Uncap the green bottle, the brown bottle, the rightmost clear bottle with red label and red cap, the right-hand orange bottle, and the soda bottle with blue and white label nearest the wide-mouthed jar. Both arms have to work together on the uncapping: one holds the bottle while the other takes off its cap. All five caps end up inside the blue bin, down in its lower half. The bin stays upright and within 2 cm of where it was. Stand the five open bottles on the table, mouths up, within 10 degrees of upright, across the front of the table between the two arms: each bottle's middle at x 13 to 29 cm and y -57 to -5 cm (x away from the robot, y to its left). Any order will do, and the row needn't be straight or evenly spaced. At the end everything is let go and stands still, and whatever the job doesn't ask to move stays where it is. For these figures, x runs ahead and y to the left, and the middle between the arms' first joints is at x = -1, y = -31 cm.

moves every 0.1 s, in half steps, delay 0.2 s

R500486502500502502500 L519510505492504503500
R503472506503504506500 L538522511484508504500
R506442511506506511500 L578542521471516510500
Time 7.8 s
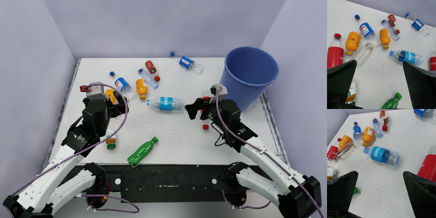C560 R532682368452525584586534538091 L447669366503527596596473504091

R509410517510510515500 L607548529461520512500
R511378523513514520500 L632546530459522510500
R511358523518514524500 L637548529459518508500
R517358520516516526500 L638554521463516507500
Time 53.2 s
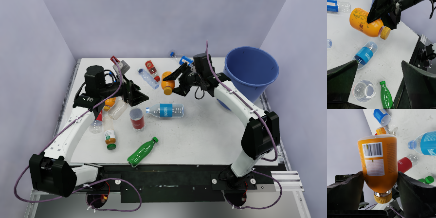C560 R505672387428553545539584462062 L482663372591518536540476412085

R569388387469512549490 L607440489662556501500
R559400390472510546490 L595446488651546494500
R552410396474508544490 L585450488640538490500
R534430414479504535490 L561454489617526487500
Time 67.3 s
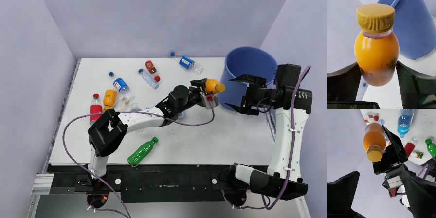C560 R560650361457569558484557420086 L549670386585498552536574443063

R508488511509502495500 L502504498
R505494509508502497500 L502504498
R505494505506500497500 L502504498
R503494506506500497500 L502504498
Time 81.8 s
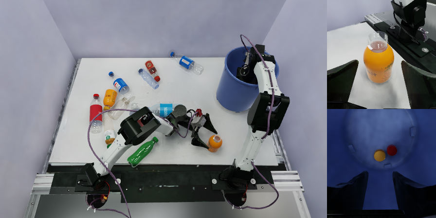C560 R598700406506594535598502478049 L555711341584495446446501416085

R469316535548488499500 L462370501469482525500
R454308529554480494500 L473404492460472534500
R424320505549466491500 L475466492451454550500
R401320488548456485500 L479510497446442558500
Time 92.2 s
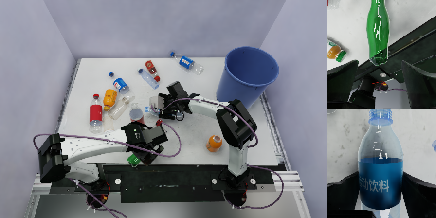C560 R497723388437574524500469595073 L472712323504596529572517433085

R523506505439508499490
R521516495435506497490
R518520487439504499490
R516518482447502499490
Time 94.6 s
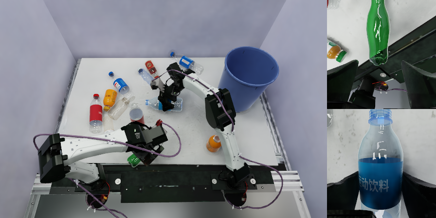C560 R498728396437577491508517598073 L472712323504596529572517433085

R507496493494500501490
R507496493494500501490
R507496493494500501490
R505496495
R504496497
hold
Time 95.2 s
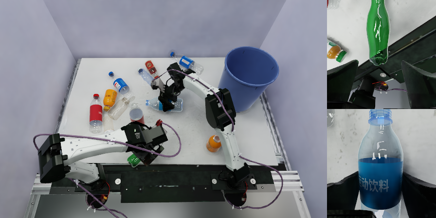C560 R499728395437577489508520598073 L472712323504596529572517433085

hold
R498498502
R498498502
R498498502
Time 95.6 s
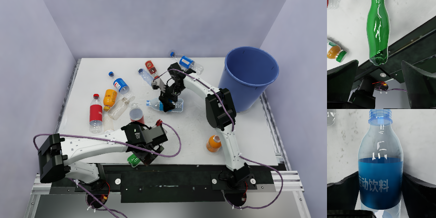C560 R499728394437577489508521597073 L472712323504596529572517433085

R498498502500500500519 L500500498500500500493
R500500500500500500519 L500500500500500500493
R500500500500500500518 L500500500500500500495
hold
R502492502
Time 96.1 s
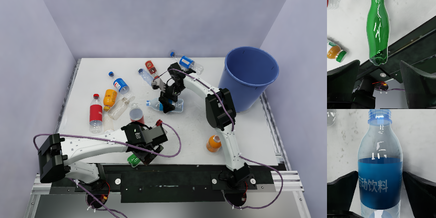C560 R499727394437577489508521597091 L472712323504596529572517433078

R507484503
R511468506
R516454510
R522434513
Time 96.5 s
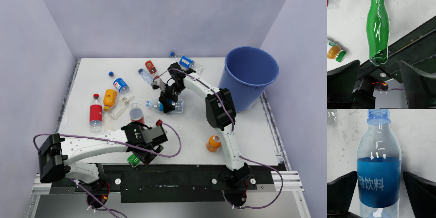C560 R500726394437577488508522597091 L472712323504596529572517433078

R530422512
R545396504500508500500
R558380494496516499500
R576368467481536497500
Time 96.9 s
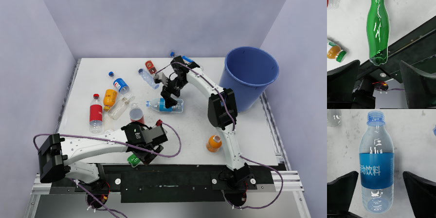C560 R503715398436576491510520598091 L472712323504596529572517433078

R586336451475554497500
R594314434468578501500
R598310419460596502500
R599336405444614504500 L503506508496500503500
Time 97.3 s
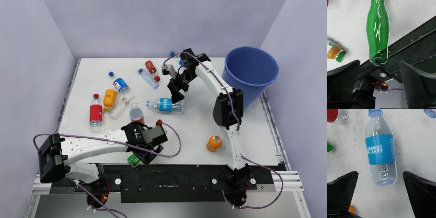C560 R515700396436576495530530590091 L472712323504596529572517433078

R597364401430626508500 L508514515493500507500
R590392408421634515500 L514528528487498510500
R583404415418638520500 L522536539486496512500
R576408422419640528500 L529538546487496506500
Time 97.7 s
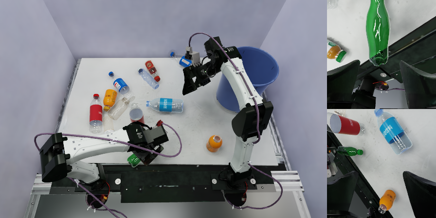C560 R530675382434574513568552552091 L472715323499597526571519432078

R568408428424640533500 L535540547488500502500
R563410430427640541500 L532540540492502499500
R559414435430638546500 L527540534493502497500
R551428446438624547500 L526532529497502494500
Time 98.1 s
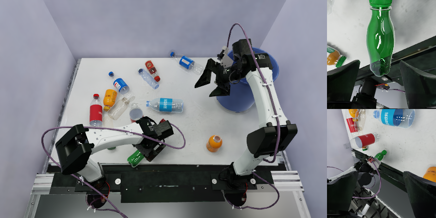C560 R541660371437571531569570480091 L473723329490598518571520433078

R544442457444612546500 L522526525499500492500
R533464473453588539500 L517522520499500492500
R526480484462568532500 L510518515499500494500
R518500495473544520500 L505514509
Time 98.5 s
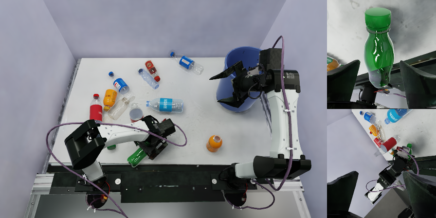C560 R548647362442566548527571435091 L475728332491598517571519432078

R512510500483528509500 L501510504
R508516503490516501500 L498506502
R506514501494510499500 L498506502
R508516501497508496500 L496506501
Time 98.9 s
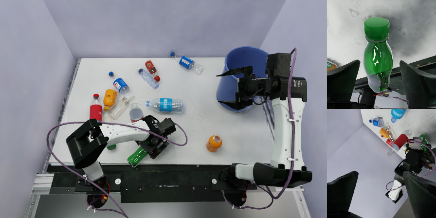C560 R549645362444565551509566425091 L476729333492598518571518432078

R508516501499506494500 L496504501
R508516499499504494500 L496504501
R508514499499504494500 L496504501
R508514499499504494500 L496504501
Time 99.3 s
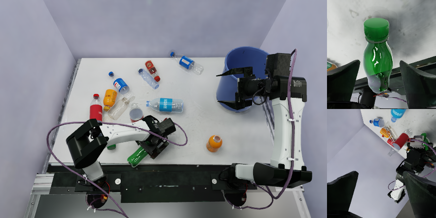C560 R549645362444566550508565424091 L476729333492598518571518432078

R508514501501504494500 L496504501
R508512501501504494500 L496504501
R508512501501504494500 L496504501
R508512501501504494500 L496504501
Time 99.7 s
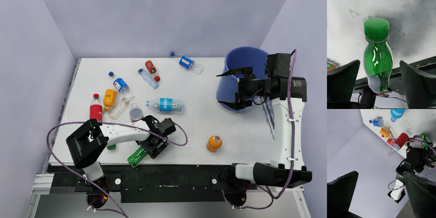C560 R549645362444566550508565424091 L476729333492598518571518432078

R508512501501504494500 L498504500
R508512501501504494500
R506512501501504494500
R506510501501504496500
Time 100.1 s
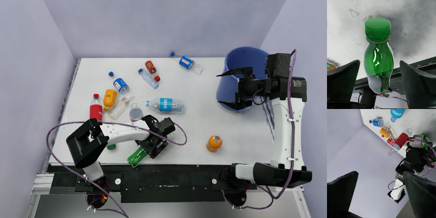C560 R549645362444566550508564424091 L476730333492598517571517432078

R505504503503504495500
R503500506
R503500508
R503500506
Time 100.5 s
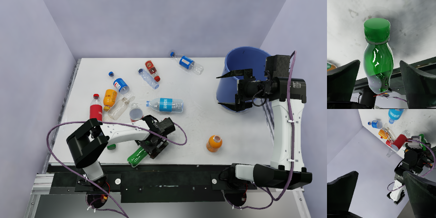C560 R550647361446567550508564423091 L476730333492598517571517432078

R501498506
R501498506
R501498506
R501498506
R501498506 L500498500500500500460
R501498506 L500498500500500500460
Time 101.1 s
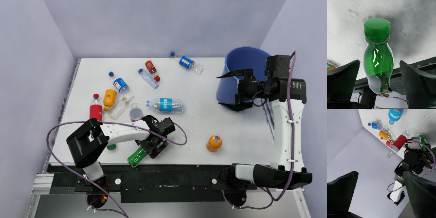C560 R550647361446567550508564423091 L476730333492598517571517432078

L500498500500500500460
L500498500500500500460
L500498500500500500460
L500498500500500500460
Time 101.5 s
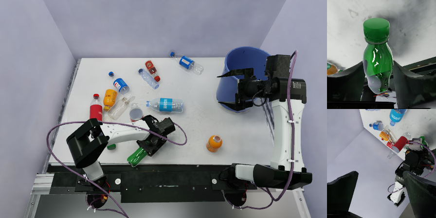C560 R550646362447567552508565424091 L476730333492598517571517432048

L500498500500500500460
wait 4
L500476500
L500452500
L521406507509516491490
L546366514518534481490
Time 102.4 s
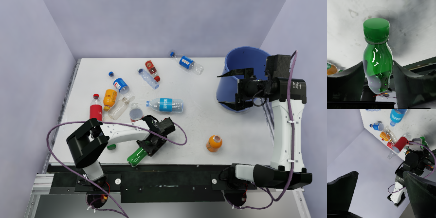C560 R550646362447567552508565424091 L476729333492598516571517432048

L580348533531542461490
L598350549541544450490
L609374567548540443490
L623390585554536438490
